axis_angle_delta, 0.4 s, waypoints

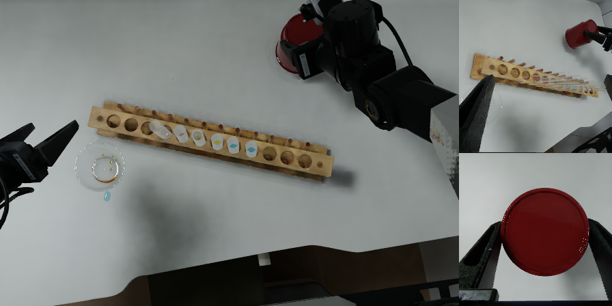R 493 -143 121, 66 26 -71, 34 -94 -3, 70. L 349 237 268, 67 -56 -49, -19 -77 61, 94. Camera 178 23 935, 17 -2 -99, -12 -99 0

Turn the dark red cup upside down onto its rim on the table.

right position: -0.1 -0.1 -4.3; rotation: -0.91 0.22 0.36 1.1; gripper: 5.5
left position: 0.1 0.1 -0.3; rotation: -0.09 0.80 0.59 0.3; gripper: 9.5
